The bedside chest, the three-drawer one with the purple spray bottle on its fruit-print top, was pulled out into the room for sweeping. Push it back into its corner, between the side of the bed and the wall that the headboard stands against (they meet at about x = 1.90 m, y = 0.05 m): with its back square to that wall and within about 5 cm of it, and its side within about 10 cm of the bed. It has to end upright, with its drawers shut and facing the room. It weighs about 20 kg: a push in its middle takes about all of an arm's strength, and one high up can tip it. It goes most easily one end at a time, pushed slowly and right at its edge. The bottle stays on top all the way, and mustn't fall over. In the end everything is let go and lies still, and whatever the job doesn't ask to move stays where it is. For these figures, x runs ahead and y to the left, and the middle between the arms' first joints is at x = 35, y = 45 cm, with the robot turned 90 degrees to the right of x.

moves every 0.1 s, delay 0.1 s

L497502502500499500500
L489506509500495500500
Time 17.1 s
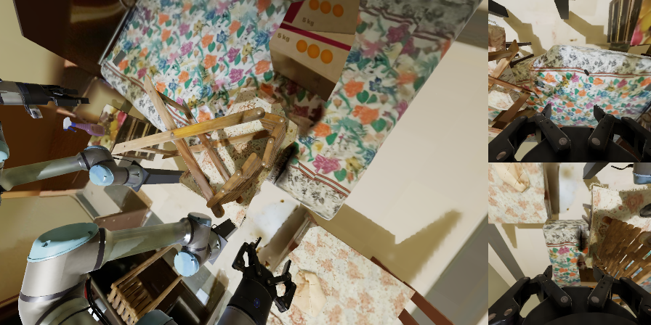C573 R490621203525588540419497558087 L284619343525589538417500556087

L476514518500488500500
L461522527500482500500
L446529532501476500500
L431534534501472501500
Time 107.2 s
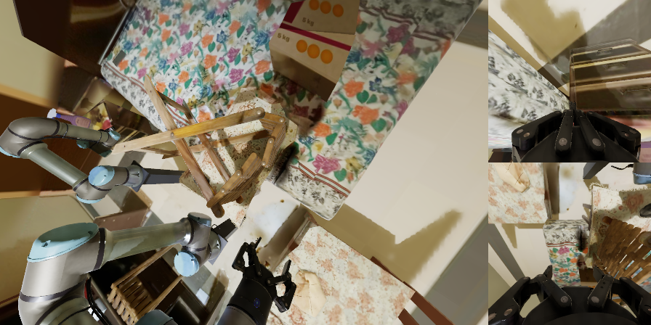C573 R490621203525588540419497558087 L128757366480575563405500470000

L498494514502498501500
L500500500500500500500
L500500500
L501501493
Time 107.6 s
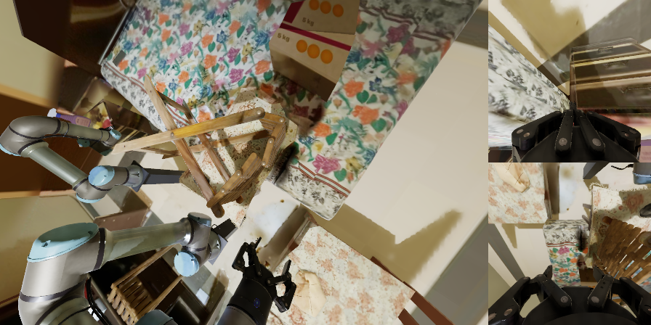C573 R490621203525588540419497558087 L128757368479575563405501468000

L501500493
L500499496
hold
L500498505
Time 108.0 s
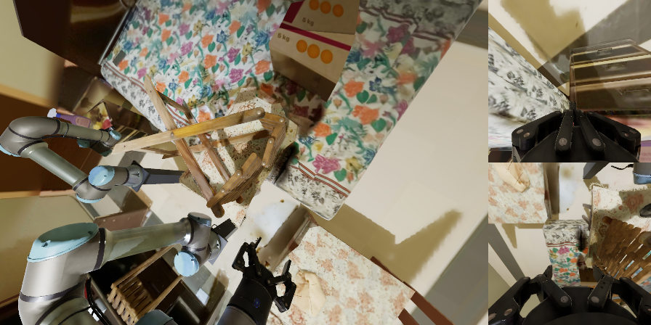C573 R490621203525588540419497558087 L129757366479575563405501468000

L499496512502500501500
L499496515
L498495514501499501500
L498494516501498500500
L497492517501498501500
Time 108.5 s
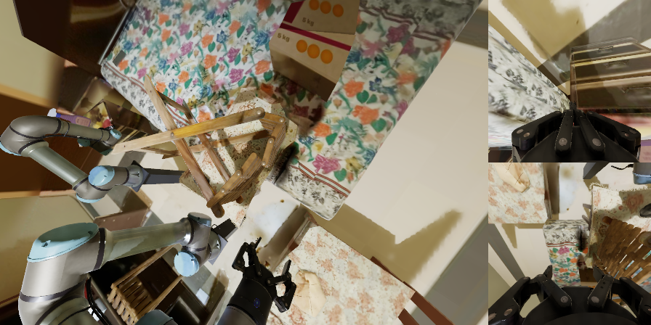C573 R490621203525588540419497558087 L129757369479575563405500467000

L500500500500500500500
L500500500
L500498497
L500498496
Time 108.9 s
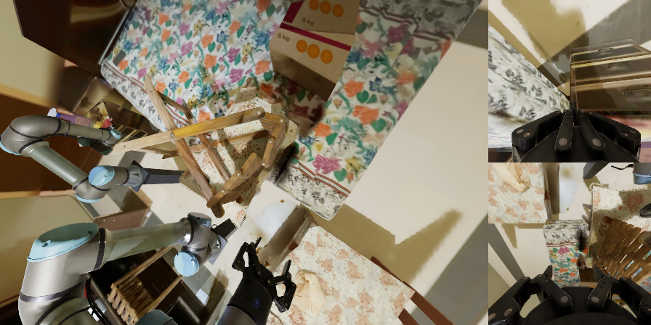C573 R490621203525588540419497558087 L129757369479575562406501467000

L500500497
hold
hold
L500499506501500501500
L500497512
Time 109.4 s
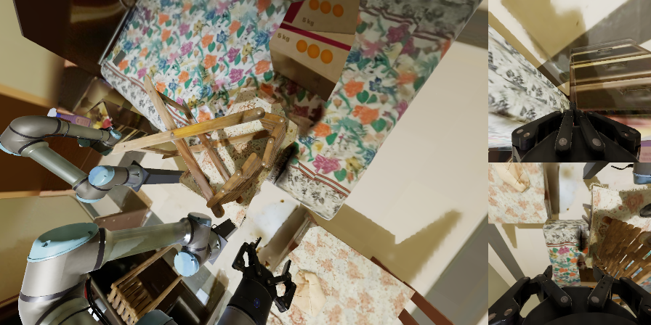C573 R490621203525588540419497558087 L129757368479575563406500467000

L501497514
L500500500
L500500500
L499499493
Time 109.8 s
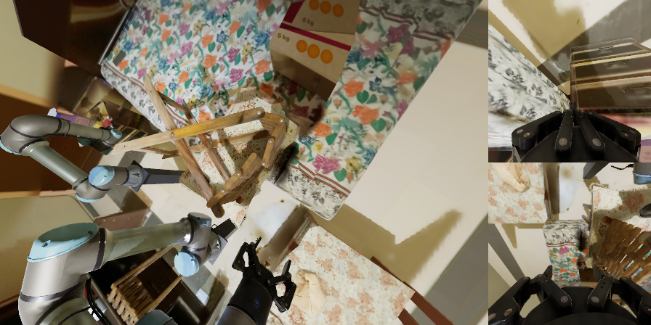C573 R490621203525588540419497558087 L129757370478575563406500467000

L499499494
L500501496
hold
hold
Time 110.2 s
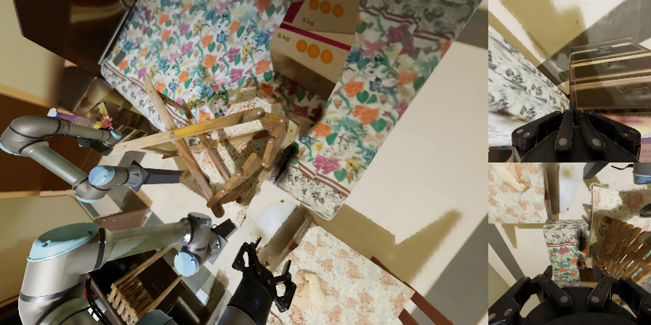C573 R490621203525588540419497558087 L128756368478574563406500467000

L499501505
L497500511
L497500512
L497497513500499500500
L500500500500500500500
L500500500
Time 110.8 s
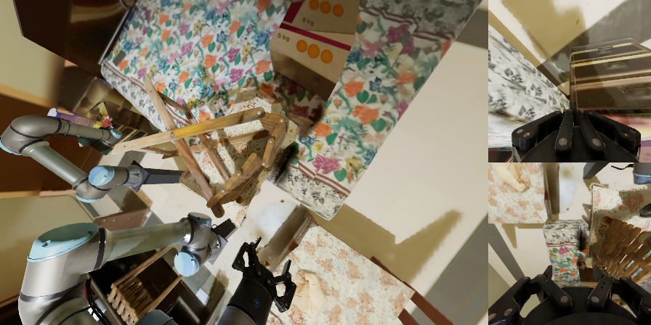C573 R490621203525588540419497558087 L128757370478575562406500467000

L502498492
L501499494
L501500497
hold
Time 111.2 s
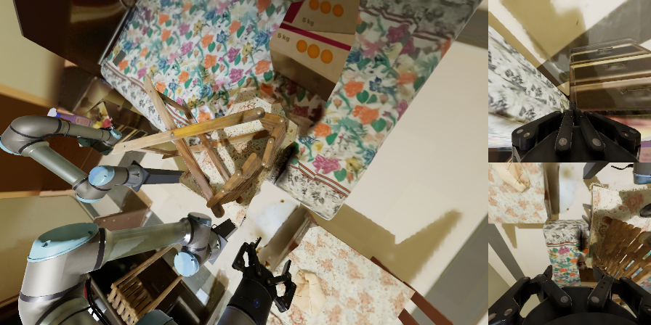C573 R490621203525588540419497558087 L128757369478575562406500467000

hold
L499498506
L498496511501499500500
L498495514
L497494514501498501500
L496492516501498501500
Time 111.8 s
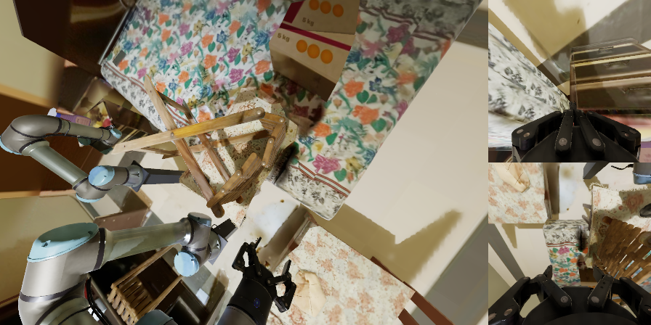C573 R490621203525588540419497558087 L128757371478575562406501466000

L495490518502497501500
L495490519502497501500
L500500500500500500500
L500500500
